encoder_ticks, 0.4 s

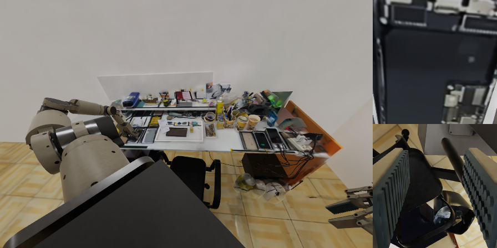R joints 36 113 85 35 -147 -94 -81, 404 -154 321, -23 24 -94, -97 -13 21, 30. L joints 95 6 -54 -58 66 -41 1, 212 835 14, 11 8 -99, -63 78 -1, 65. Base. Head 46 43. Camera 103 39 712, 49 57 -66, 72 -70 -7
2460,3329,3011,2450,378,983,1124,30,3130,2116,1428,1393,2795,1587,2065,65,0,0,2048,2569,2537

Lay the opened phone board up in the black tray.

2460,3329,3011,2450,378,983,1124,30,3204,2056,1403,1338,2741,1611,2066,52,0,0,2048,2568,2537
